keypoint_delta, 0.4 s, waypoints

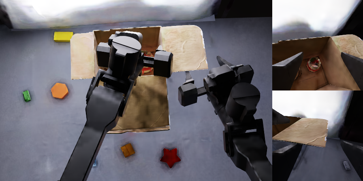R 174 737 293, -29 33 90, 95 -1 31, 86. L 17 720 337, 31 56 77, 95 -20 -24, 85. Camera 893, 0 96 29, 100 0 0

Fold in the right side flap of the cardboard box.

R500500500500500500500501500 L498498500505498499496500501
